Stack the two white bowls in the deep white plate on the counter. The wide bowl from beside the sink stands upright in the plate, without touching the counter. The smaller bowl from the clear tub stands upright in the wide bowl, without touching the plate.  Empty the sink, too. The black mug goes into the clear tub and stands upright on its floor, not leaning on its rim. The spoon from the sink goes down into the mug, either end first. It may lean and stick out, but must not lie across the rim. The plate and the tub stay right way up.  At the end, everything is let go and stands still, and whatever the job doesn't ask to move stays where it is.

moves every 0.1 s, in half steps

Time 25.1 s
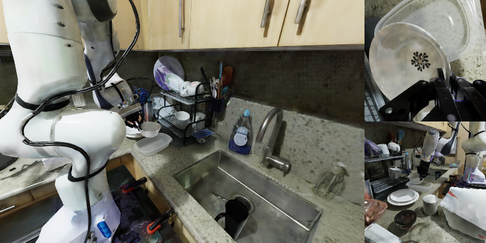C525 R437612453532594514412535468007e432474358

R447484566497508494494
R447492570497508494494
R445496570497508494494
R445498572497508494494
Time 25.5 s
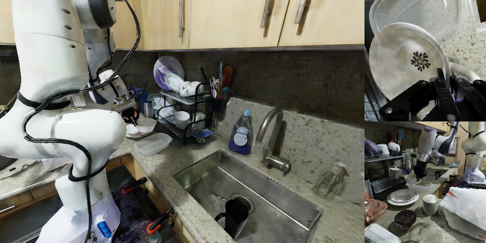C525 R429609462533593513411536470007e429477364

R445500572497508494494
R446504574499508494494
R446508574499508494494
R446514574497510494494
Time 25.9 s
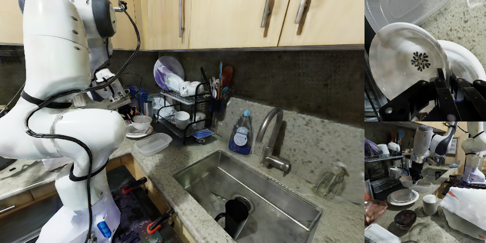C525 R420609473534593512411536473007e425482371

R447520572498510496494
R448526574498510496494
R449532572498510496494
R457544565498510496494
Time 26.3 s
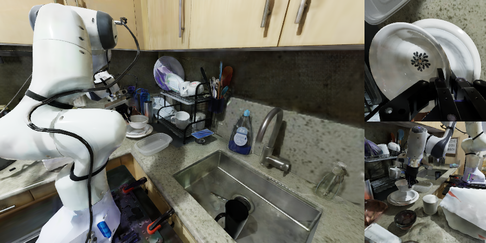C525 R411613482535593510410536476007e422489379

R464550554498510496494
R478542539498508496494
R488542523498506496494
R497536512
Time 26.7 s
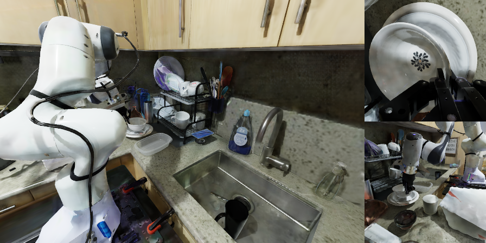C525 R407620487535593509409536478007e419496386

R501530506
R502522504
R502518504
R502516504
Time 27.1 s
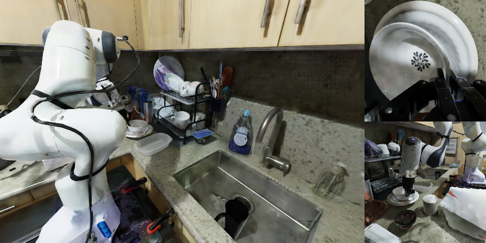C525 R407624487535593507409536479007e418499388

R503516506
R503516506
R503516506
R503516508
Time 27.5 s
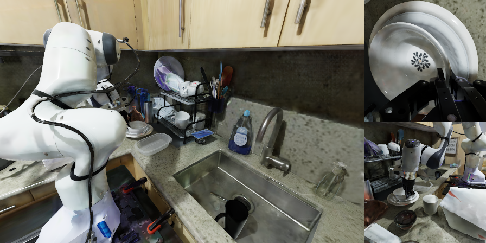C525 R407626487535593506409536479007e418500389

R503512508504498496515
R503512506504498496515
R503512506504498496514
R503510508504498496505
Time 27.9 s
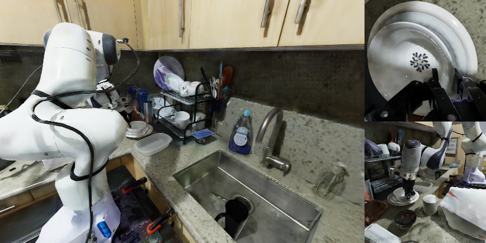C525 R407627487535593506409536479022e418501389

R503506510
R505506510
R505504508
R505504506
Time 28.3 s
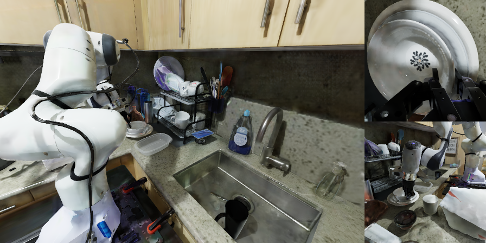C525 R407628488536593507409537479021e418501389

R504502504
hold
hold
hold
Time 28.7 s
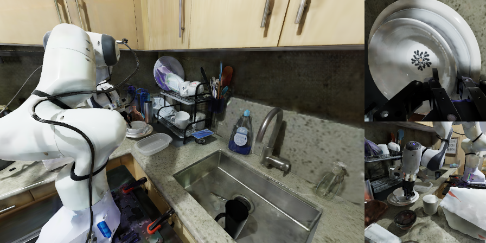C525 R408628488537593508410538479021e417501389

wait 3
R492480497
R483460496
R479436488498498502509
R477414476496498504509
R505416451495496507507
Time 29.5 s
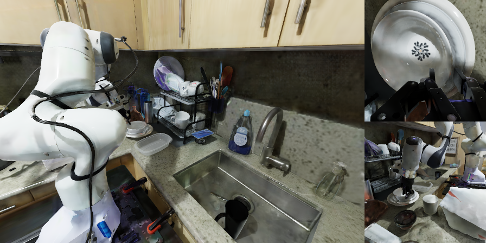C525 R405621491536593511410538479031e417499387

R530428426491492509500
R554448404489490509500
R565464393489490511500
R567474390491490513500
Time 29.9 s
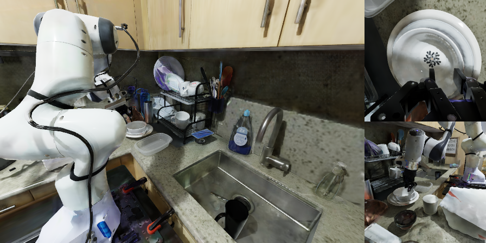C525 R412615483534593511410536475031e422490381

R567478390491488513500
R565482391491488513500
R563484393493488513500
R561486395495490513500
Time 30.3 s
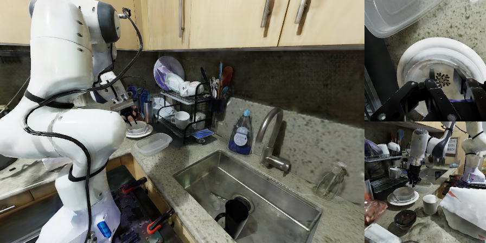C525 R423614473531595510410532471031e427483373

R561488397495490511500
R564490399495490511500
R566492402495488509500
R568494406497488508500
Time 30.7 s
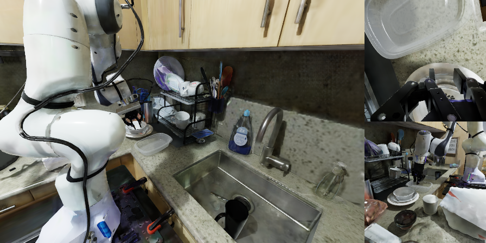C525 R433615462527596509410529467031e432478367

R571496408497488508500
R571498408497488508500
R571498410497488508500
R569498412497488508500
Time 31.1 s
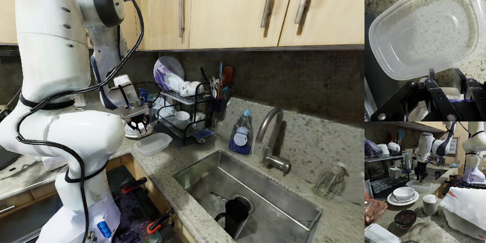C525 R444617452524597509411525462031e436475361

R569498414497488508500
R568500416499488508500
R568500416499488508500
R568500416499490508500
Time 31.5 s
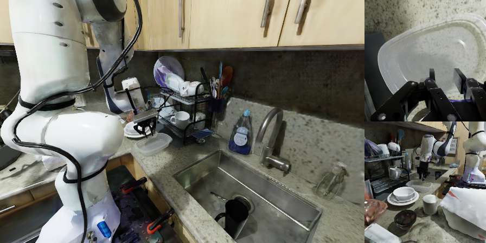C525 R455619442521597509412522458031e440473357

R568498416497490508500
R566498419497490508500
R566496421499490508500
R566496421499490508500
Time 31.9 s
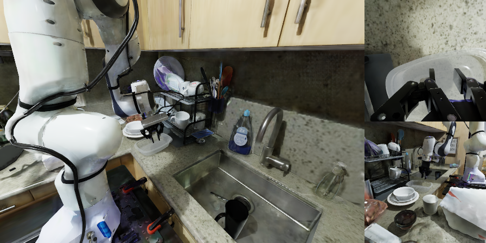C525 R467621433518598508413519454031e443472353

R566496421499490508500
R564496421499490508500
R564496423499490508500
R562496423499490508500
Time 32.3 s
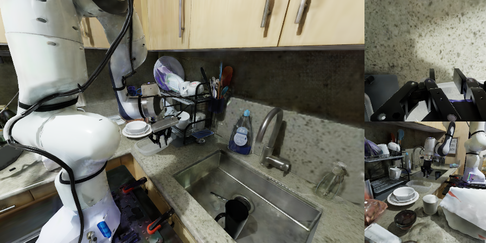C525 R478623423514599506415515450031e446471351

R564494423501490508500
R562494423501490506500
R562494423501490506500
R562494423501490506500
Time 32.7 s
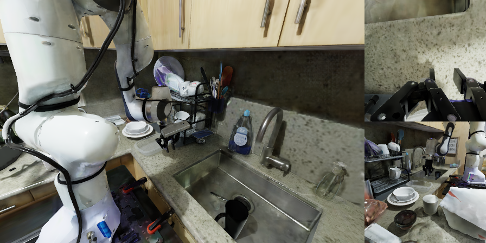C525 R489624413511599505417512446031e448471348

R560494423501490506500
R562496423501490506500
R560496423501490506500
R560496425501490506500
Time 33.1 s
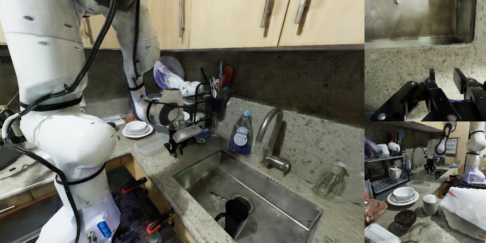C525 R500625403508600505418509443031e451471346

R560498425501490506500
R558500425499490506500
R558504425499490506500
R559508427497490506500
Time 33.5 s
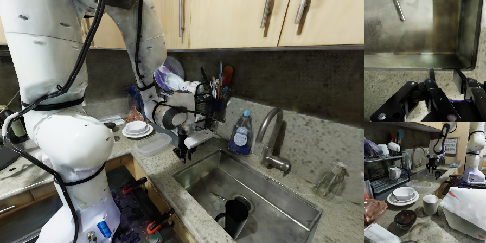C525 R510625393507600505421509440031e454471344

R561512429497488508500
R563514431495488509500
R565514433495490511500
R568514436495490511500
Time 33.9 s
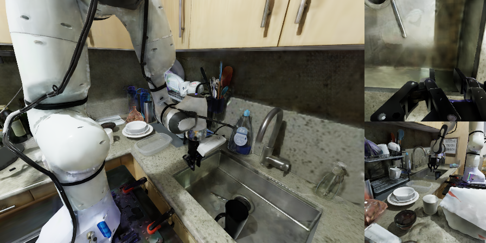C525 R521626383506600503423506436031e458472344

R568516438495490511500
R568516440495490511500
R568518440497490510500
R568518442497490510500
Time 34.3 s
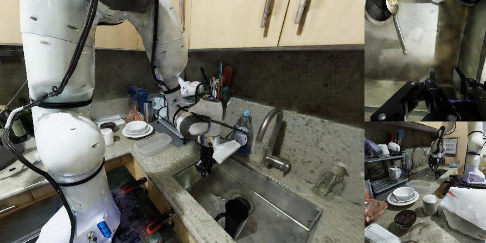C525 R532628374504600501426503433031e464474345

R569518444497488512500
R571520446497488512500
R571520448497490512500
R571520448497490510500
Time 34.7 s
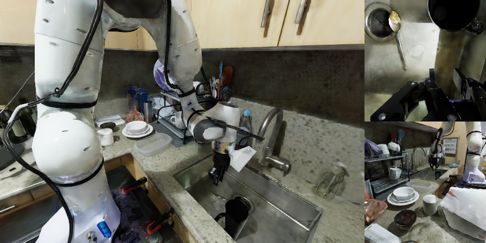C525 R544630365501600498429500429031e470478345

R567520453497490510500
R549518467499492510500
R541516473499492510500
R536516476499492510500
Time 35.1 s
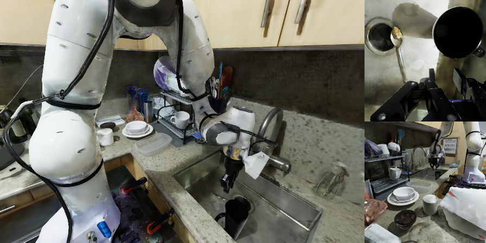C525 R553632359500600496432497427031e476481346

R532514479499492510500
R528512479499492510500
R518508484501494508500
R513508487501494508500
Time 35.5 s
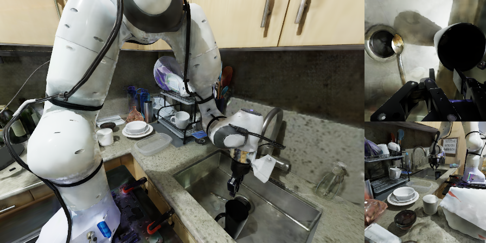C525 R558634356499600495434495425031e480484346

R509506489501494508500
R507506489501494508500
R509506489501494508500
R509506487499494508500
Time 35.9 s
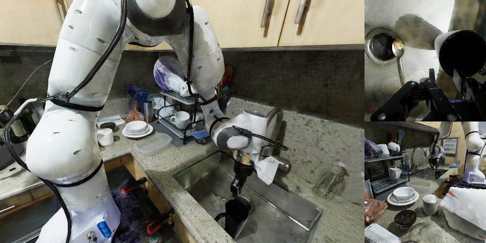C525 R560634354498600495435495425031e482485347

R509506487499494508500
R503504490501494508500
R499504492501494508500
R495502494501496508500
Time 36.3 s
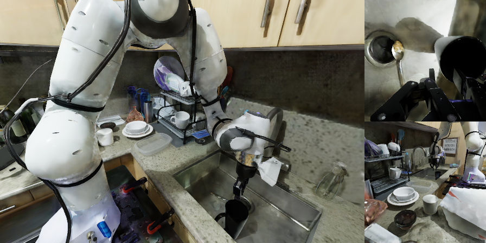C525 R562635353498600494436494424031e483486347

R492500497501496508500
R492500497501496508500
R492498497501496508500
R494498499503498506500
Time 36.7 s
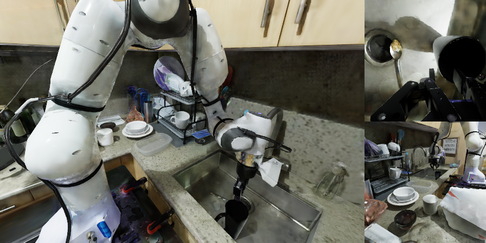C525 R561635353496600493437492423031e483486347

R496500500
R496500502
R496500504
R497500506
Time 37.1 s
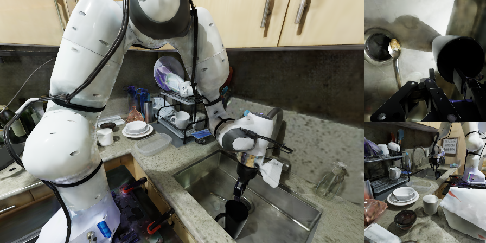C525 R561635353494600494437492423031e484486346

R498498504
hold
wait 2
R510510495498496500500
R521522490496492502500
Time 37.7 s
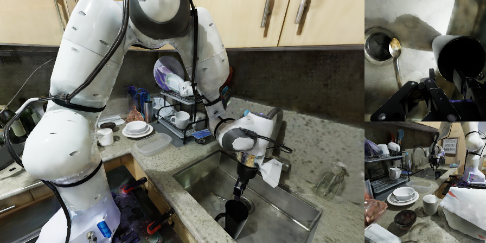C525 R561635353494600494438492422031e484487346

R519544490496494502500
R517566488496496502500
R509572491
R509572493
